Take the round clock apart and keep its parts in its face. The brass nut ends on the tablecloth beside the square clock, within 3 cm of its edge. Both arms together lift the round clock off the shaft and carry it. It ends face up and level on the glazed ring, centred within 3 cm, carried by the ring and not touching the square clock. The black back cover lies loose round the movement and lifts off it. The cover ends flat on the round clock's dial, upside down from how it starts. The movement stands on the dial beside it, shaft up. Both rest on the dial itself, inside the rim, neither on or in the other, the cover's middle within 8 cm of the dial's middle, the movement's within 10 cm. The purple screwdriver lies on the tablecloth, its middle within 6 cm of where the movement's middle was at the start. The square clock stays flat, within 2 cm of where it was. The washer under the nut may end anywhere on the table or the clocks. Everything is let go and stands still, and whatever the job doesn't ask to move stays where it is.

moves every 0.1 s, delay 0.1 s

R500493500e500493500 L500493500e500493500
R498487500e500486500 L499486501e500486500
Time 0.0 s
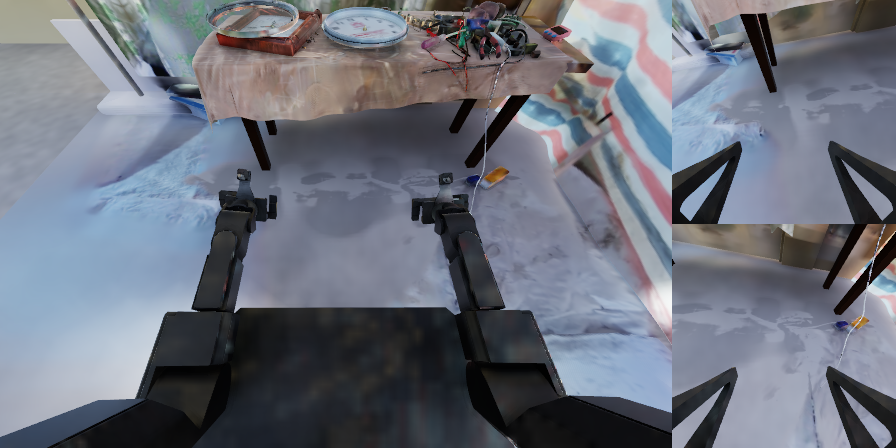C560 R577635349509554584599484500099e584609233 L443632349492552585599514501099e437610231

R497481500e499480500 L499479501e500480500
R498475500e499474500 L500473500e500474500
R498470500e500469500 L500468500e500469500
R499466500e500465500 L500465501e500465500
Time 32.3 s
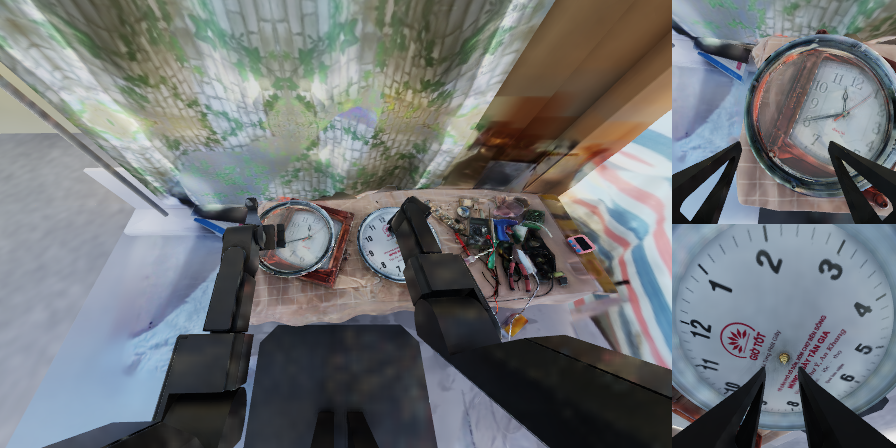C560 R558667335500600501572500431036e564605262 L450649326495589545599500512099e443611227

R499505499
R498505499
R498506500
R498508499e504497503
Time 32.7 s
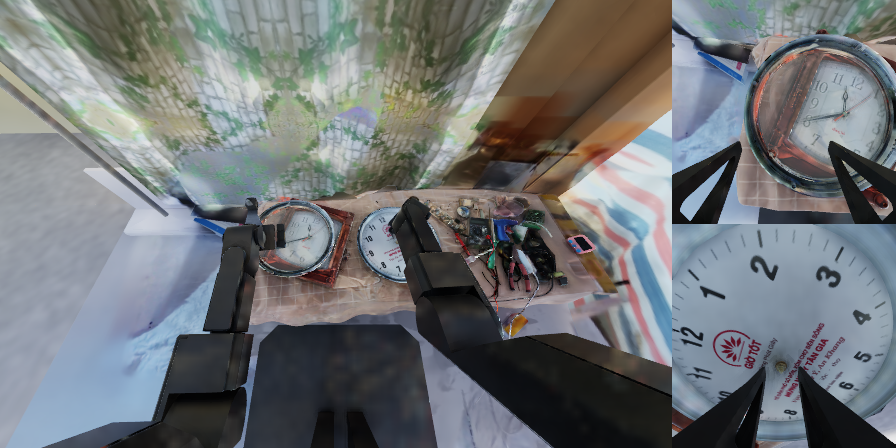C560 R559669335501600501573499432036e564604263 L450649326495589545599500512099e443611227

R497505499e504498502
R502501499
hold
hold
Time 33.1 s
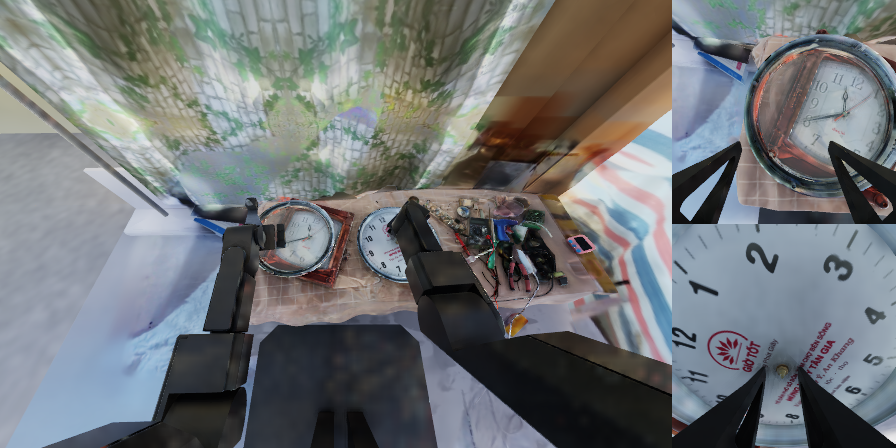C560 R558671335499600500572501431036e565604263 L450649326495589545599500512099e443611227

hold
R500500501501500500494
R500501501501500500494
R500502500500500500491
R500502499500500500494
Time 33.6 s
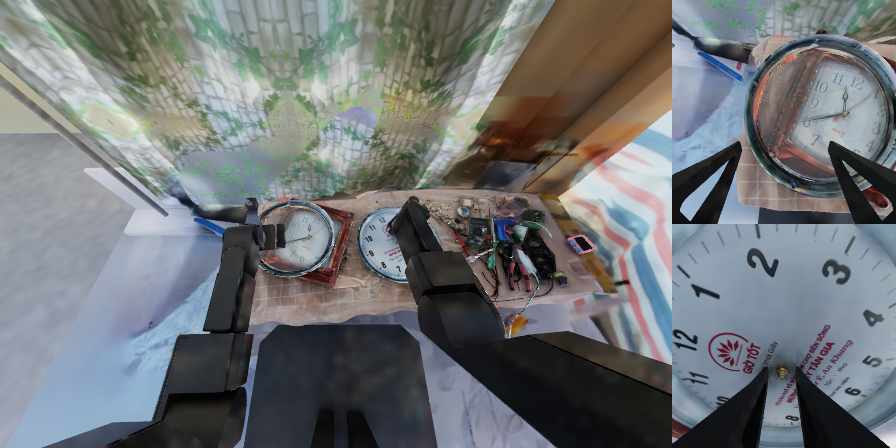C560 R559671335500600501572500431027e565604263 L450649326495589545599500512099e443611227

R499502499500500500473
R499501500500500500476
R498501499499500501490
R498500499500500501490
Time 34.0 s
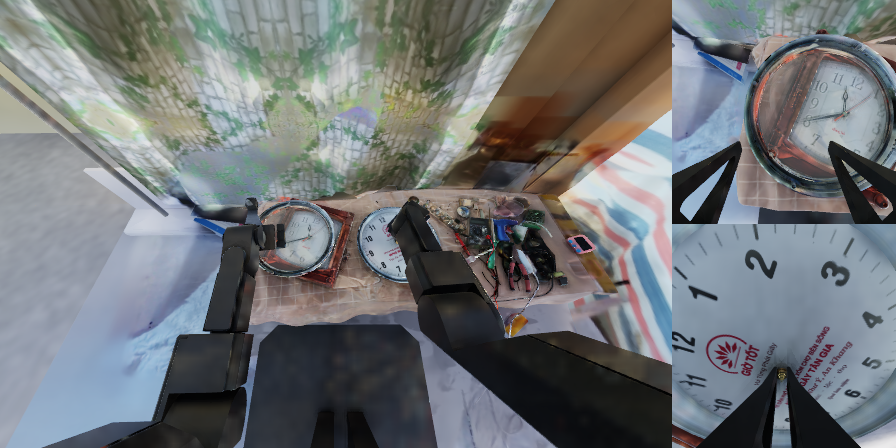C560 R559671335501600501573500431011e565604264 L450649326495589545599500512099e443611227

R498501499500500501490
R498501499500486501490
R499500498500471500490
R504500497500466498490
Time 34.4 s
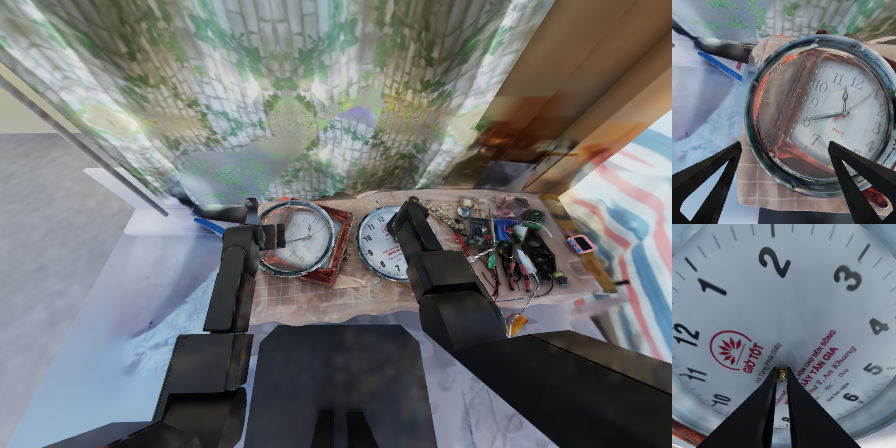C560 R557671336498600501582502442011e567603264 L450649326495589545599500512099e443611227

R506500496500467498490
R505500496500467498490
R504500496500467499490
R504500496500467499490e530490503
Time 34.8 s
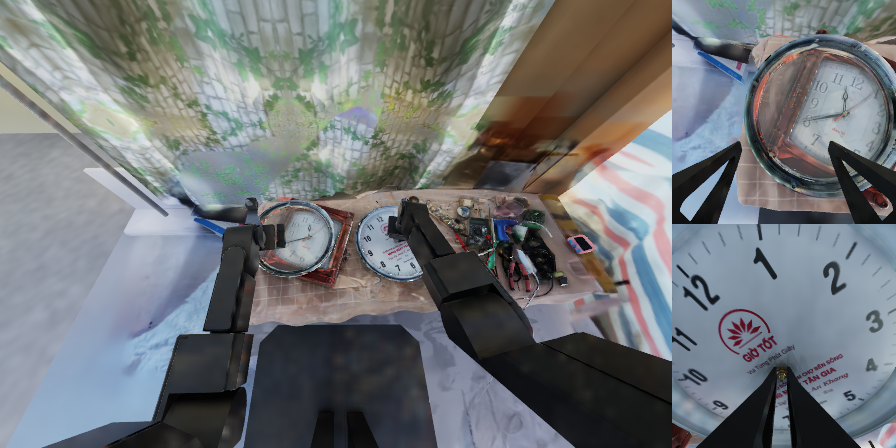C560 R557671336499600501599501489011e577602264 L450649326495589545599500512099e443611227

R504500496500467499490e528488506
R505500497500466498490
R505500498500467498490
R505500499499467498490
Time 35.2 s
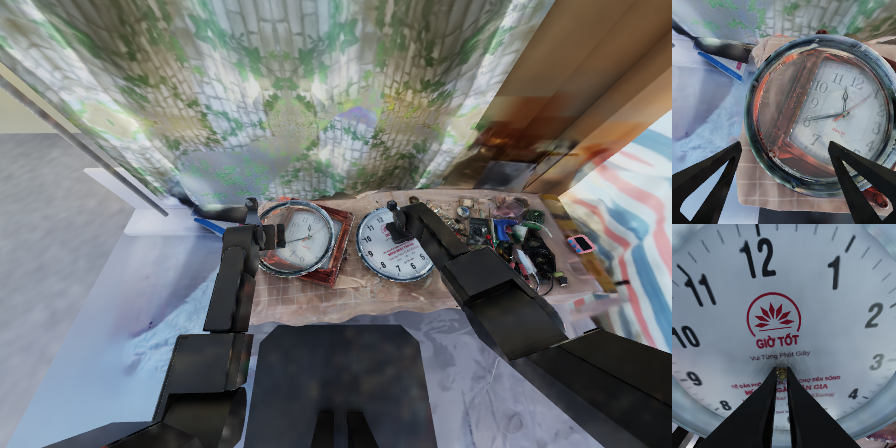C560 R557671335499600502590501543011e587597267 L450649326495589545599500512099e443611227

R505501499499467498490
R505501499500467498490
R505501499500467498490
R505501499499467498490
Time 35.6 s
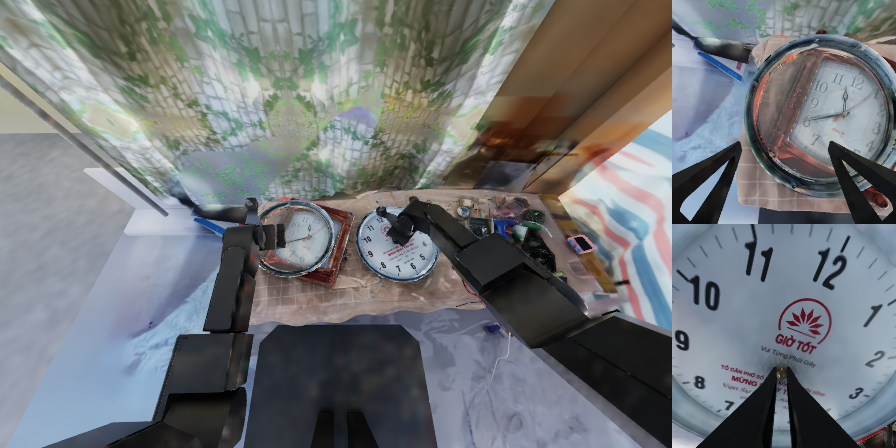C560 R557671335497600502558500581011e592591274 L450649326495589545599500512099e443611227

R505501499499467498490
R505502499499481498490
R506502498499496498490
R503502497
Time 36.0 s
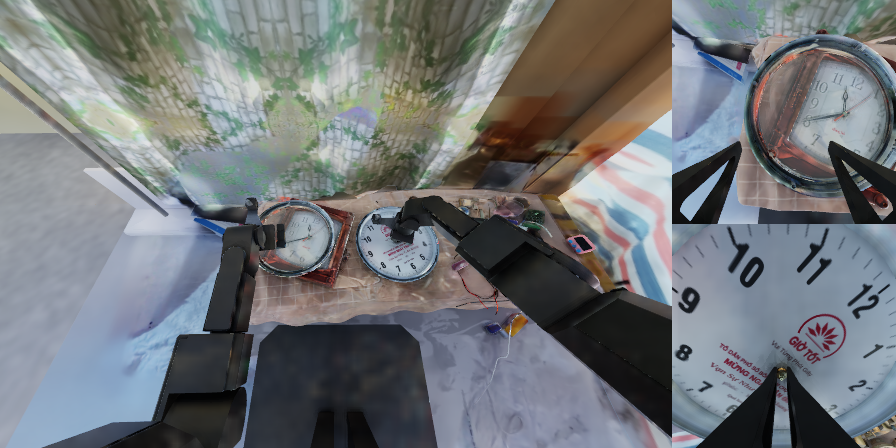C560 R557671336498600501532500595011e594585280 L450649326495589545599500512099e443611227

R503502497
R503502497
R503502497
R503502497
R503501498
R503501498
R503501499
R503500499
R503500499
R503500499
R503500499
R503500499
R503500499
R503500499
R503500499
R503498499
R502496499
R500494500
R495492501
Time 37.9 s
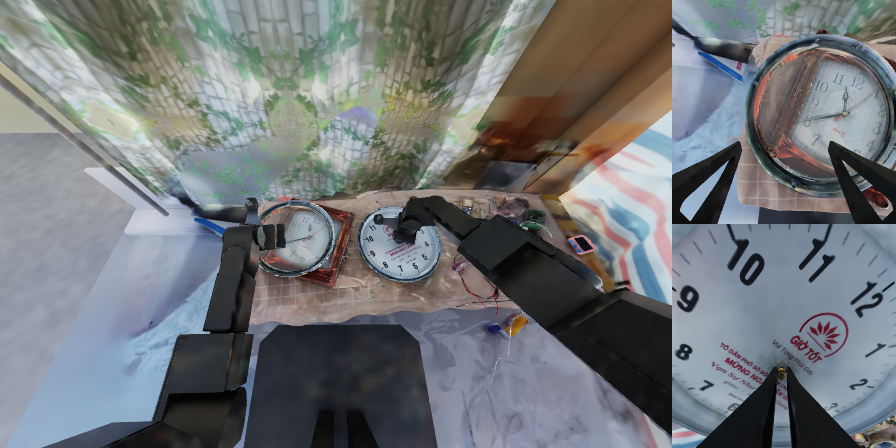C560 R560671335501600500533500594011e595585280 L450649326495589545599500512099e443611227

R489489502501499502490
R486488502501498503490
R486482502502498504490
R485477502502498504490
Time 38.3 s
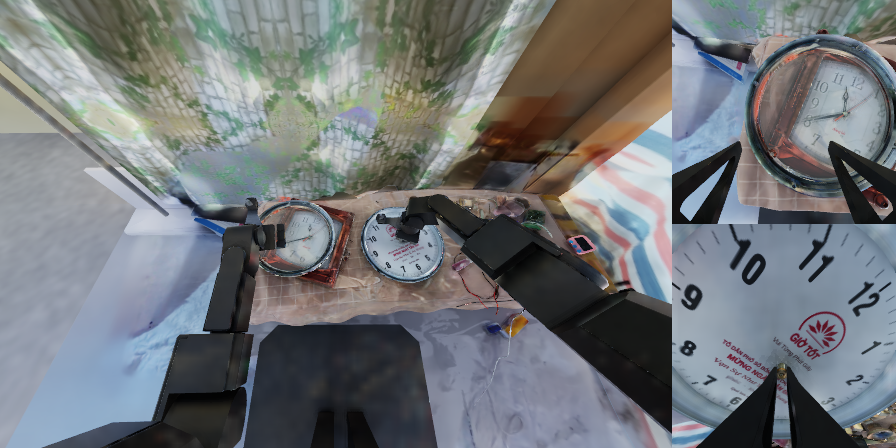C560 R562668335503600499534500594011e597585279 L450649326495589545599500512099e443611227

R485482503503498504490
R483490504503498505490
R482495501501498504490
R484495501501498504490
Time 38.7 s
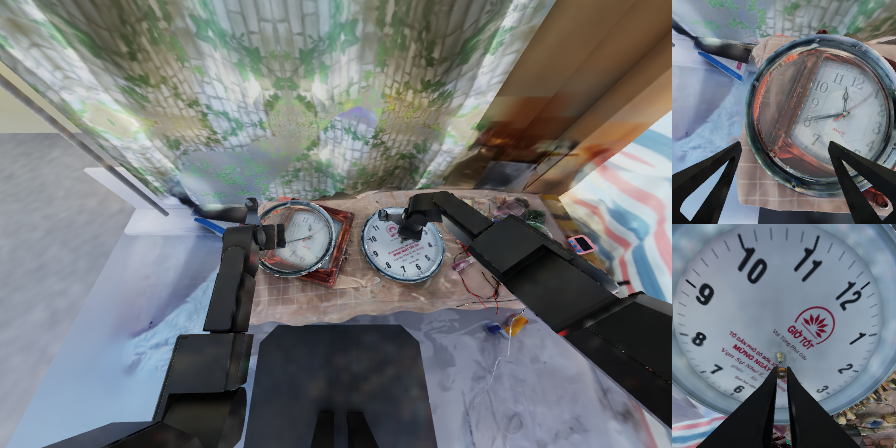C560 R562665335503600500534499594011e599584278 L450649326495589545599500512099e443611227

R483495501501498504490
R483495501502499504490
R486496501501499503490
R491497500
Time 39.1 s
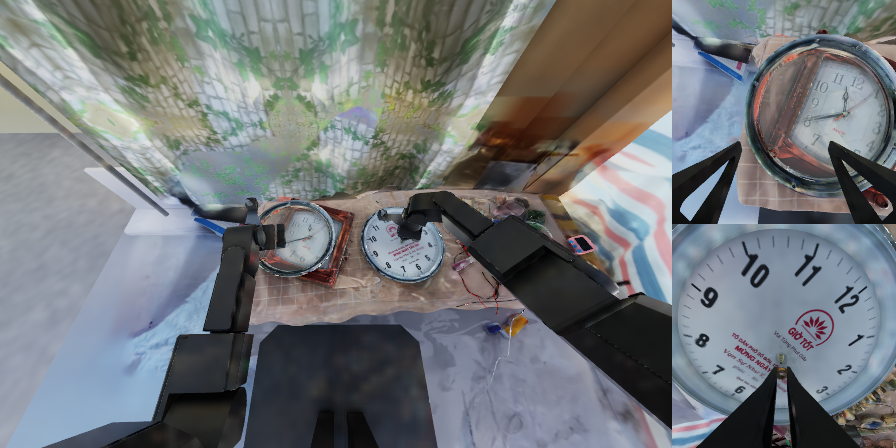C560 R561664335502600500534499594011e598585278 L450649326495589545599500512099e443611227

R493498502
R494498502
R497498501
R499498501
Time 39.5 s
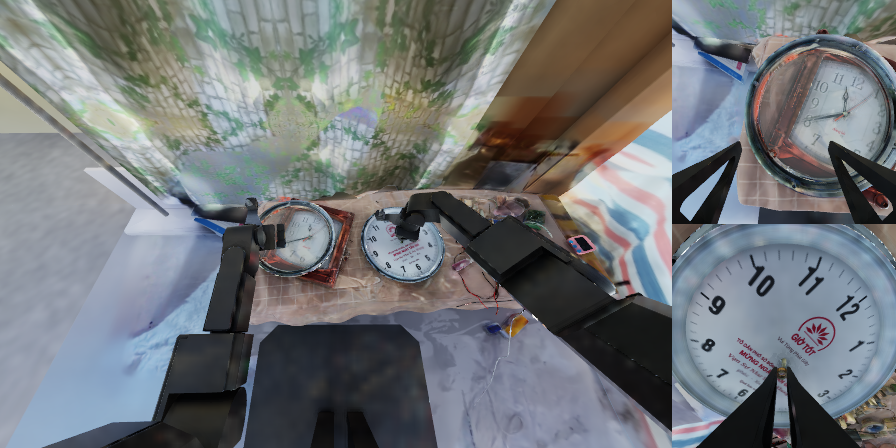C560 R559664335500600500533500594011e598585277 L450649326495589545599500512099e443611227

R500498501
hold
R500498501
R500498501
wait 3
R500486500
R498474498
R486477491502499502490
R481490478502499503490
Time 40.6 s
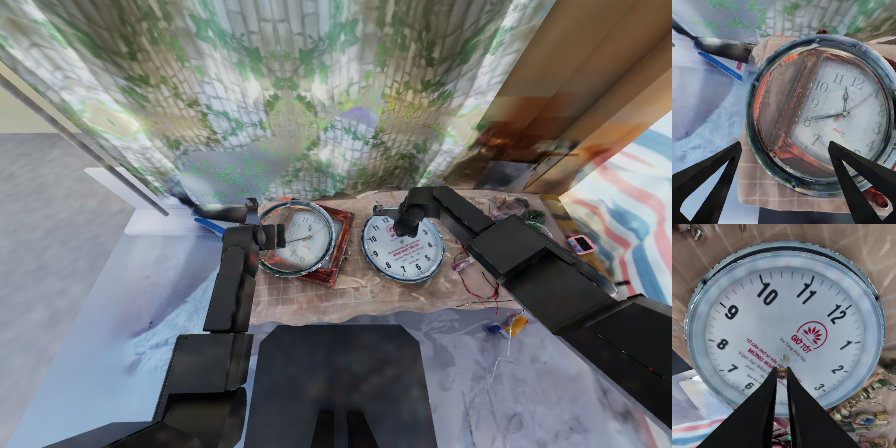C560 R556657336499600501533500594011e598586276 L450649326495589545599500512099e443611227

R485501477
R483503477500498503490
R479501479501499503490
R474501476501498503490
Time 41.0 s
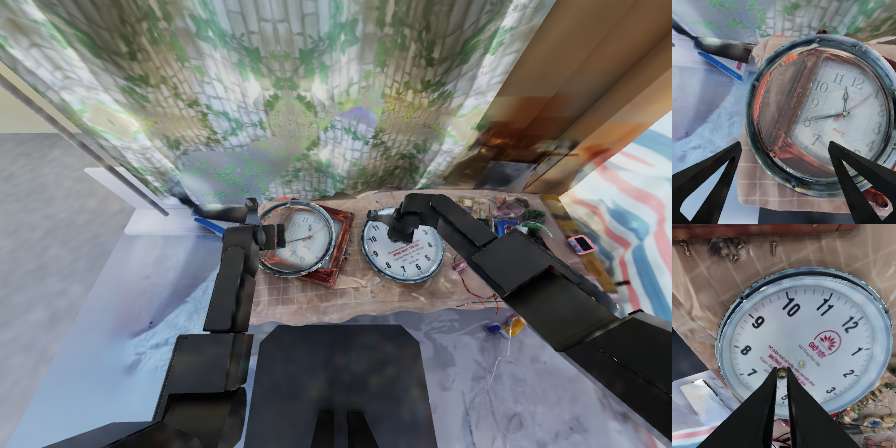C560 R548656328495600503532499595011e599590270 L450649326495589545599500512099e443611227

R474505471500499503490
R470503473501499504490
R469502474501498504490e495508488
R470503474501497503490e494508489
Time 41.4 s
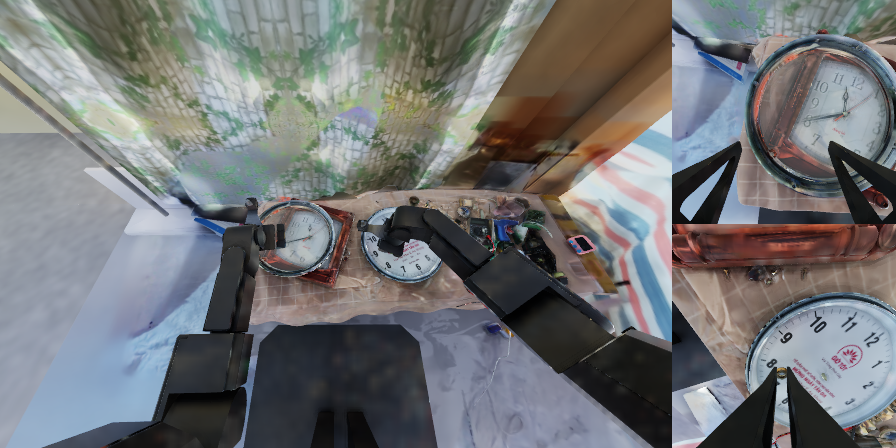C560 R540657320491600504533499594011e598594264 L450649326495589545599500512099e443611227

R471503472501497503490
R471504471500498503490
R468505469500497504490
R470503473501497503490
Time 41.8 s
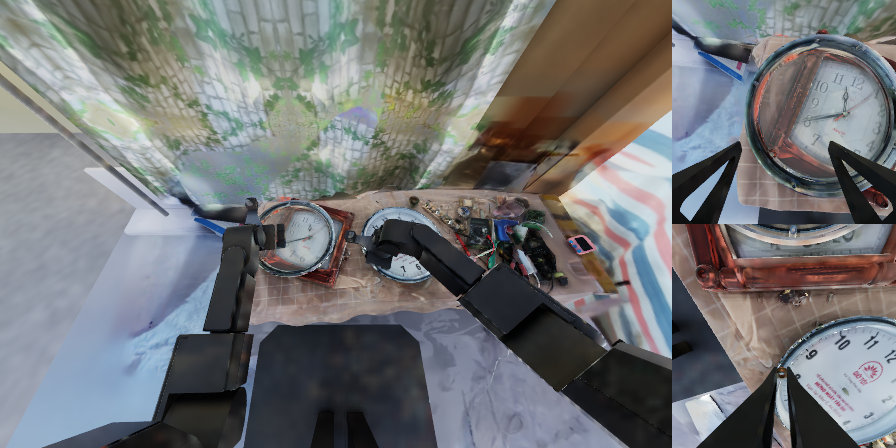C560 R529657311486599506531499595011e595598259 L450649326495589545599500512099e443611227

R473503474500498503490
R481503480
R485503484500498501490e496502497
R487503486e498501498
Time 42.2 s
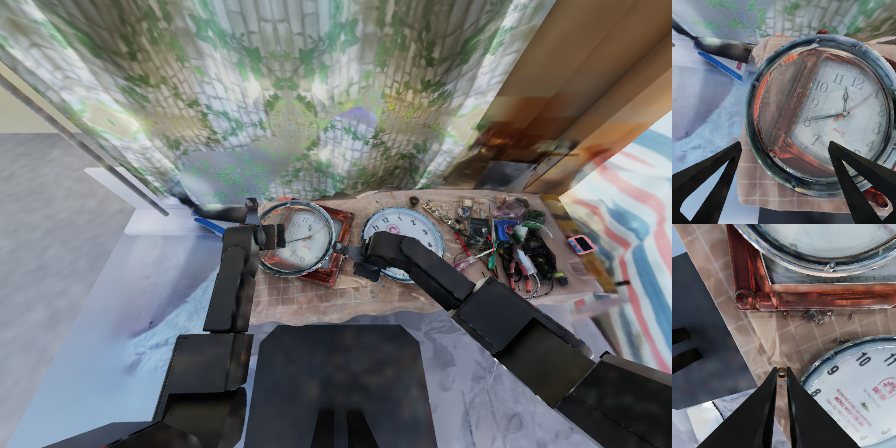C560 R521657305482598506531500595011e592600256 L450649326495589545599500512099e443611227

R487503484500497501490
R489502487
R489503486
R489503487
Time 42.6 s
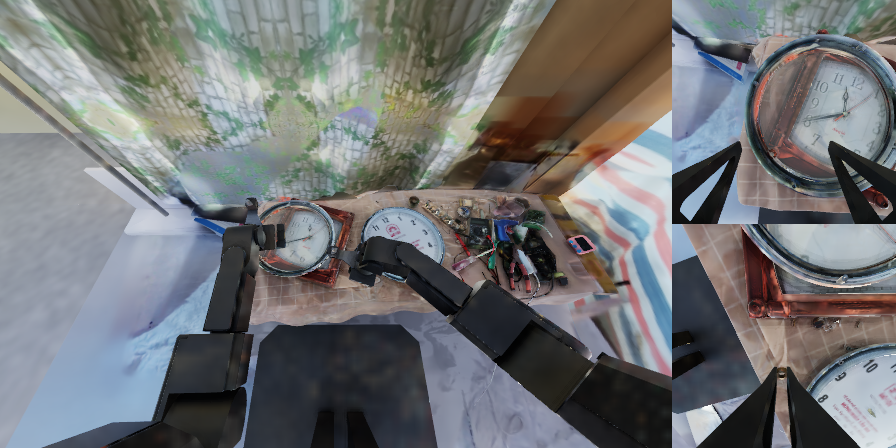C560 R517658302481598507530499595011e591601255 L450649326495589545599500512099e443611227

R490502488500499501490
R492503488
R492503488
R492503489
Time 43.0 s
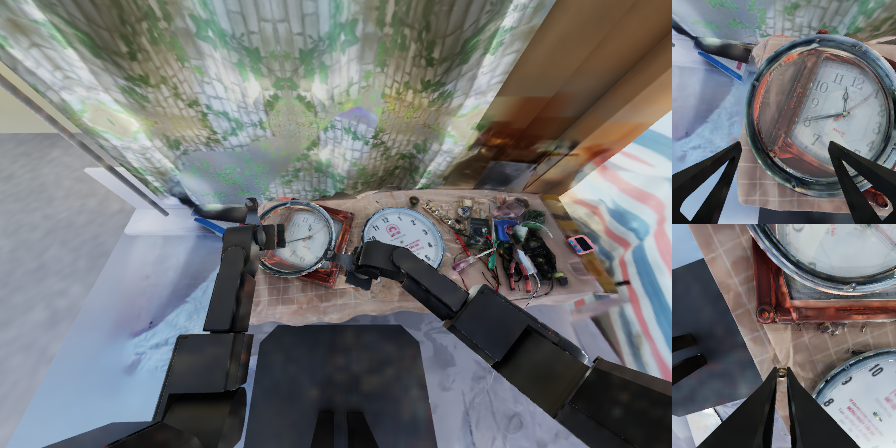C560 R515658299480598507530499595011e590602254 L450649326495589545599500512099e443611227

R494502492
R497502493e501498501
R499503494
R500502495
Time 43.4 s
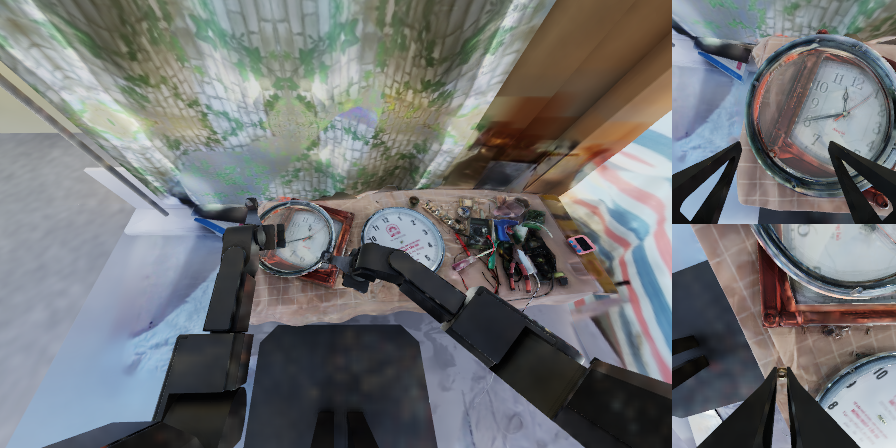C560 R513658298480598507530499595011e589602253 L450649326495589545599500512099e443611227

R500501498
hold
R500512499
R499523499
R503532499
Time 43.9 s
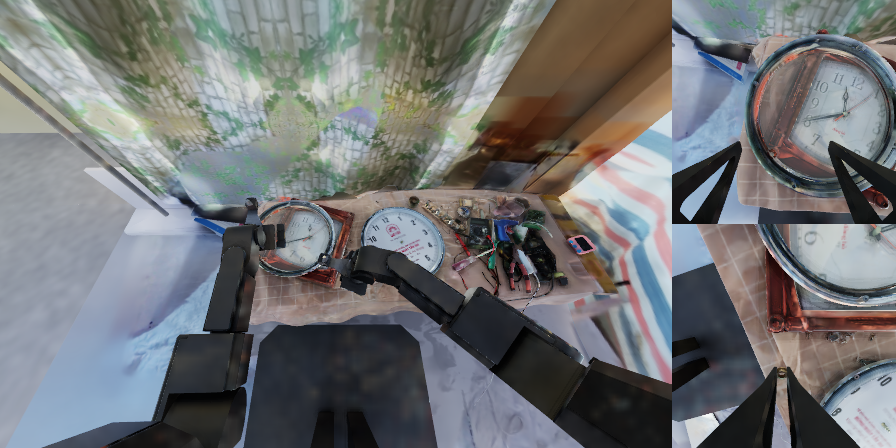C560 R512660298478597507529499596010e589602253 L450649326495589545599500512099e443611227

R502529498
R499520498
R496513501
R494511504
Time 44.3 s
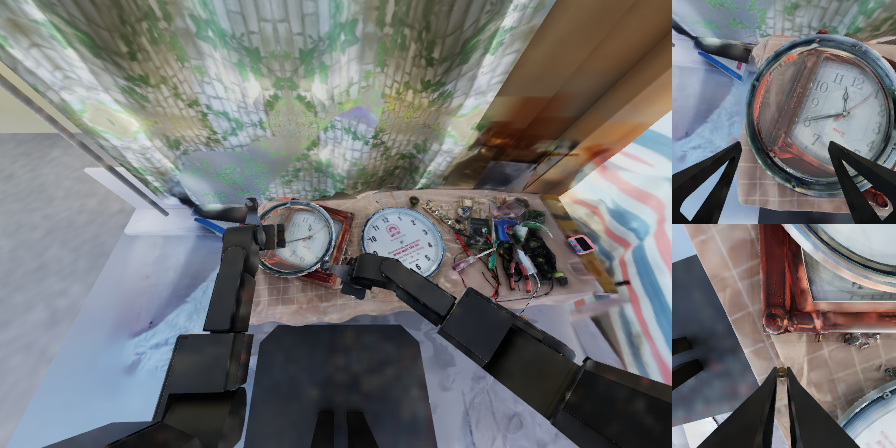C560 R513670296479598506529500596010e586603254 L450649326495589545599500512099e443611227

R495506505
R495504507
R497504507
R495506506
